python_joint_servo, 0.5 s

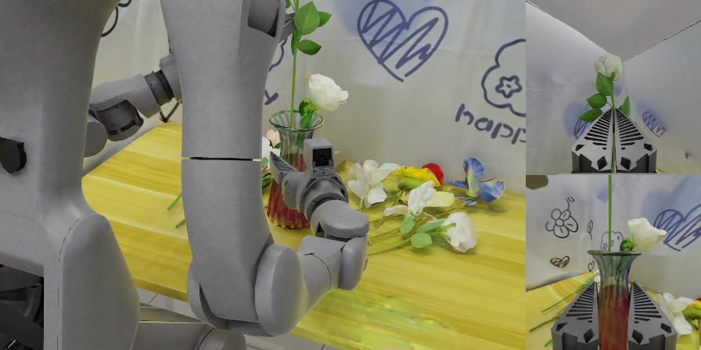R joints -96 -10 2 -96 7 15 35, 497 -97 142, 81 57 -9, 58 -82 0, 74. L joints 85 19 27 -115 -11 -18 -14, 480 -97 407, 66 -67 34, -70 -71 -5, 0. Camera -601 -542 744, 80 37 -48, 42 -91 0
right.servo_j([-1.680, -0.175, 0.033, -1.683, 0.128, 0.265, 0.611])
right.gripper.move(0.074)
left.servo_j([1.485, 0.333, 0.470, -2.005, -0.193, -0.309, -0.239])
left.gripper.move(0.000)

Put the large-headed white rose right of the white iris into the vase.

right.gripper.move(0.069)
left.servo_j([1.446, 0.299, 0.520, -1.728, -0.052, -0.543, -0.231])
